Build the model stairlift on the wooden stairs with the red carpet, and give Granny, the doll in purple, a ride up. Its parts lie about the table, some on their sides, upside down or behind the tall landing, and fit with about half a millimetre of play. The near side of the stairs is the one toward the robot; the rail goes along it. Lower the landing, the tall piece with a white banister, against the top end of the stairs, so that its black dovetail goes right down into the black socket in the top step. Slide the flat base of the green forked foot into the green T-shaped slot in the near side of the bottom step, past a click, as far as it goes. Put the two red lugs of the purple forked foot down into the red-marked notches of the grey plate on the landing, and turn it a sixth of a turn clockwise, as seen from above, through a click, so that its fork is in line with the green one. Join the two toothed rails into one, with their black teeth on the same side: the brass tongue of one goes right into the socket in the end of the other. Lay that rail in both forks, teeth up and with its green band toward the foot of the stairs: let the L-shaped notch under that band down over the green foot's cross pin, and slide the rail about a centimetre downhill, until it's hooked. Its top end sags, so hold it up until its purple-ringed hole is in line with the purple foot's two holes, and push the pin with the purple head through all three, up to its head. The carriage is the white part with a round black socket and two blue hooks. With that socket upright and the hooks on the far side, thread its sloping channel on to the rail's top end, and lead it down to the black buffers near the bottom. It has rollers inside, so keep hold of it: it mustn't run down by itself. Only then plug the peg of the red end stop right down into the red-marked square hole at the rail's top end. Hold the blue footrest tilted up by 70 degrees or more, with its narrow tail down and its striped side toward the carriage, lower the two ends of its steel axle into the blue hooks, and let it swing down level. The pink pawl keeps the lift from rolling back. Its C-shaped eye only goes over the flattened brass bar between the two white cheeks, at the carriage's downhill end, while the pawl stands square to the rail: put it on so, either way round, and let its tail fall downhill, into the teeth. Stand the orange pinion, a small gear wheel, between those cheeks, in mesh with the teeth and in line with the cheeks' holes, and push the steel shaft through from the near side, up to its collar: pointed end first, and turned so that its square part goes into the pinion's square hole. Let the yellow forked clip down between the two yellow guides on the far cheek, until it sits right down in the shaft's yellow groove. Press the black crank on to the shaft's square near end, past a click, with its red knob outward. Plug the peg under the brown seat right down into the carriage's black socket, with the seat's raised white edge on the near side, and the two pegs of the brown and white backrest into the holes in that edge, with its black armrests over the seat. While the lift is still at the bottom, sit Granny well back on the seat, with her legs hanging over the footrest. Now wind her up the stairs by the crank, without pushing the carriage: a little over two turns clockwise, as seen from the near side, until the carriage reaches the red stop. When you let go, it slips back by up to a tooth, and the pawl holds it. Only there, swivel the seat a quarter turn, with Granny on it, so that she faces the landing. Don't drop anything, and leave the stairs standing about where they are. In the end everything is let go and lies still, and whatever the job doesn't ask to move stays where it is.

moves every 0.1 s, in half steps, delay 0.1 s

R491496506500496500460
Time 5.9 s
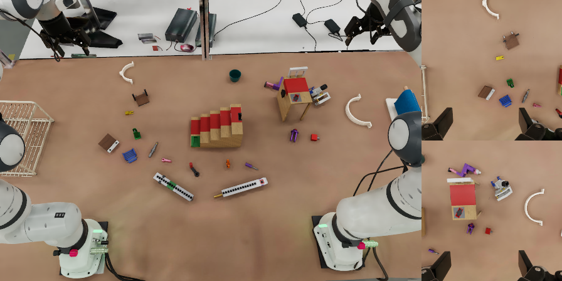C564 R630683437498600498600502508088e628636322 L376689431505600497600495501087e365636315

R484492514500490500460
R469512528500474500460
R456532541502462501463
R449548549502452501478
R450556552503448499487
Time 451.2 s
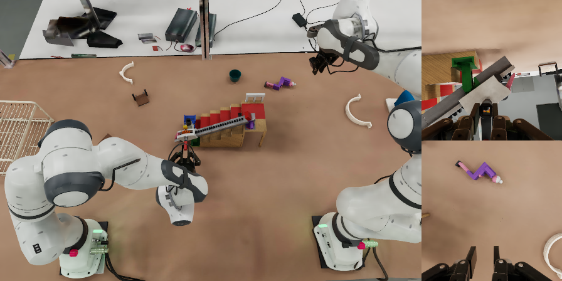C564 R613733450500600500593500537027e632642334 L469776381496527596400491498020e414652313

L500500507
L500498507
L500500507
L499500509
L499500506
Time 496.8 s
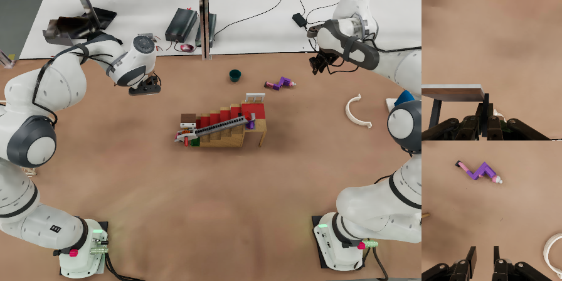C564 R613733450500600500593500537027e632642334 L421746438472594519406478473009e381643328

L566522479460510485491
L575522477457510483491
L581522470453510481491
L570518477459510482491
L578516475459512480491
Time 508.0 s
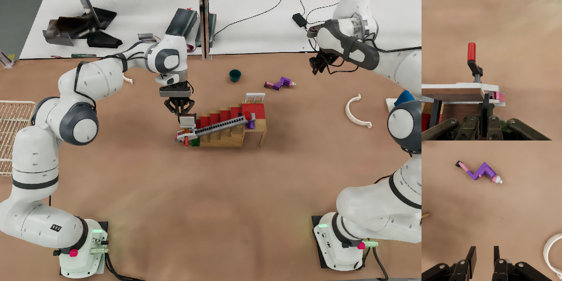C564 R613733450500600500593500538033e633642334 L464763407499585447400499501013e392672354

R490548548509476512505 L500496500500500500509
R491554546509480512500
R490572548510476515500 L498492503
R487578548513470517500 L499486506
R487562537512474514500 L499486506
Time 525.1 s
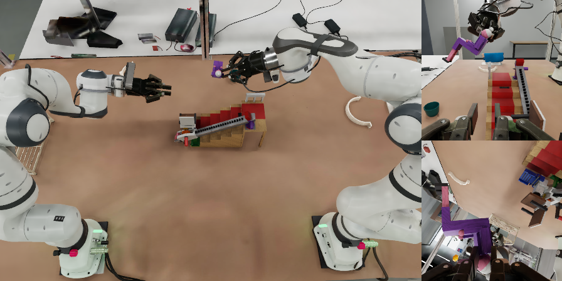C564 R507716431410544503517541411020e627644338 L455736428598518500500498400026e369648337

R434480493474514517490
R427482489471514517490
R419482486467514520490
R424482491470514519490
R416482489469512521490
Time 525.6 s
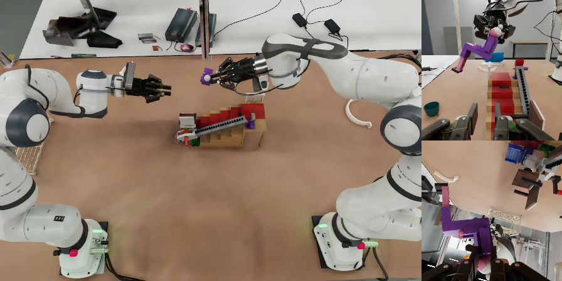C564 R497716424409541501510525404020e624644338 L455736428598518500500498400026e369647337

R408478489469514521490
R407474491468514522490
R407474495470512522490
R413474501473510521490
R422474509477510519490
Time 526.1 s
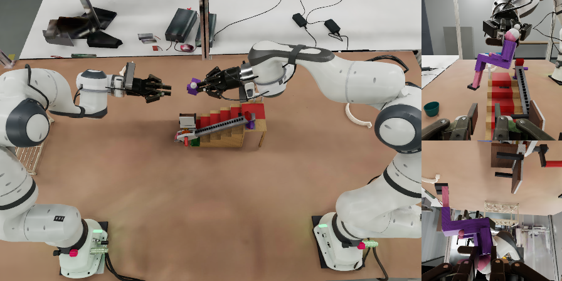C564 R482717415407537498504505400020e619647341 L455736428598518500500498400026e369647337

R434474516481510519490
R442476523487510518490
R449476530491510515490
R454478533493508515490
R457478532493508515490
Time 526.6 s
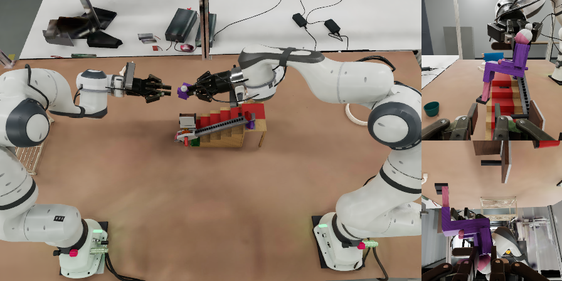C564 R475717412406535497502498400020e617649344 L455736428598518500500498400026e369647337

R460480532494508513490
R461480533494508513490
R461482533494508513490
R466482533495506511490
R472482534495506511490
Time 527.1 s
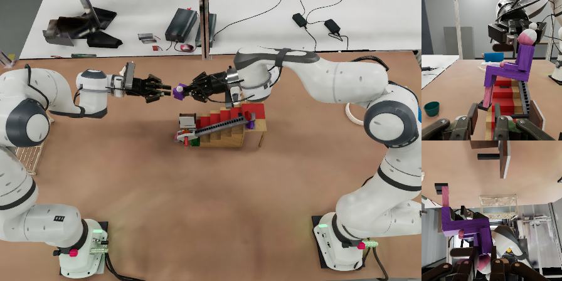C564 R471717412406533497502497400020e615651346 L455736428598518500500498400026e369647337

R478482536495506511490
R483482536498506511490
R483482536498506511490
R484482535498506511490
R484484530499506509490
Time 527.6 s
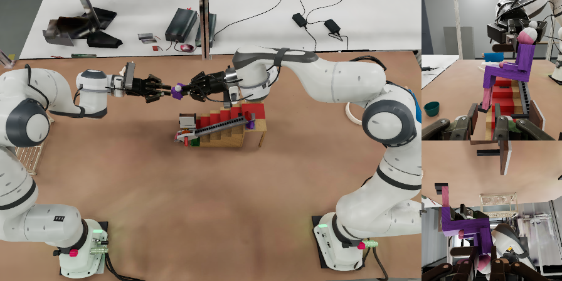C564 R469716413405532498501496400020e614653348 L455736428598518500500498400026e369647337

R487490522498504508490
R491494511
R493496503
R499496497
R500496496
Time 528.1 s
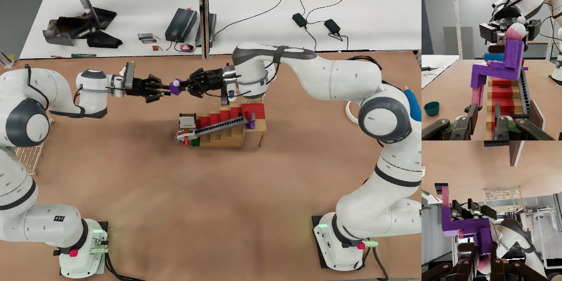C564 R467716417404528499499494400020e614656351 L455736428598518500500498400026e369647337

R503496495
R505496496e497490489
R507498497e497490489
R507500497
R507500497
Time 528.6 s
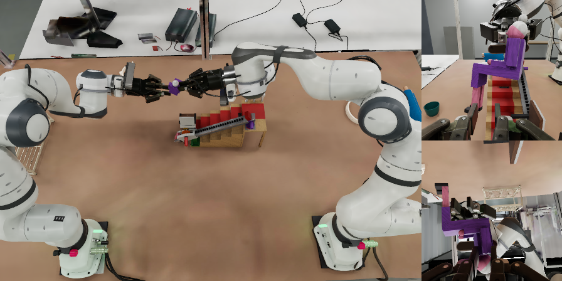C564 R467715416404527499499494400020e614656351 L455736428598518500500498400026e369647337

R507500497
R507500497
R505500496
R503502495
R502502492
R502504492
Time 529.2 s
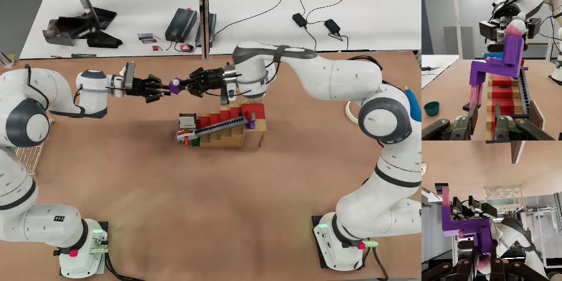C564 R467715417404528499499495400020e614655350 L455736428598518500500498400026e369647337

R501504494
R502504497
hold
hold
hold
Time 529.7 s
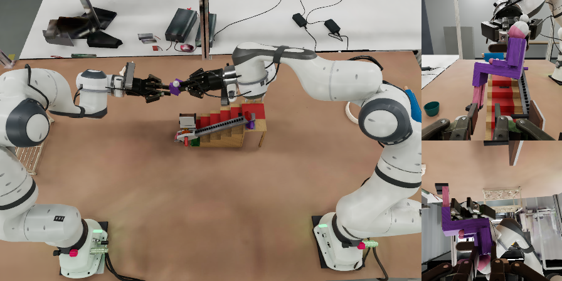C564 R468715416404529499500495400020e614654349 L455736428598518500500498400026e369647337

hold
hold
L513502501
L525506501502500497500
L537510501
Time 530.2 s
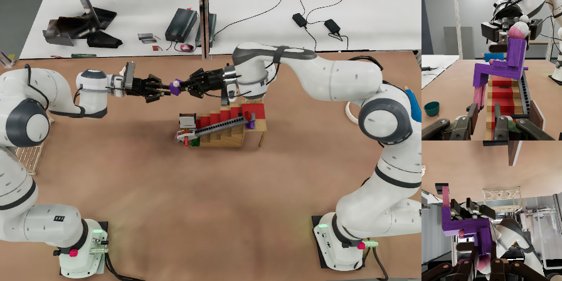C564 R468715416404529499499495400020e614654349 L456736428598518500500498400026e369648337

L545514499505500496500
L538516500
L536516503507500500500
L533514504506498501500
L534514502508500502500
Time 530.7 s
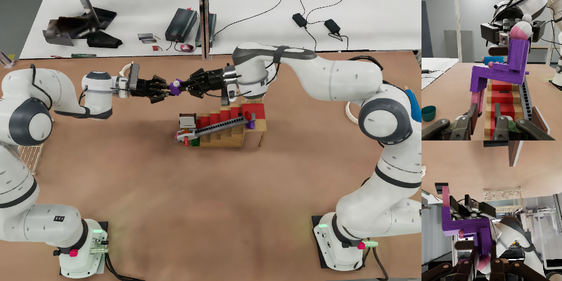C564 R468716416404529499499494400020e614654349 L460737428599515500500497400026e369649339

R497496498 L535512500508500502500
R496496495 L539512498508500502500
R496496495 L542512497508500502500
R494498494 L539512498508500502500
R494498494 L537512497508502502500
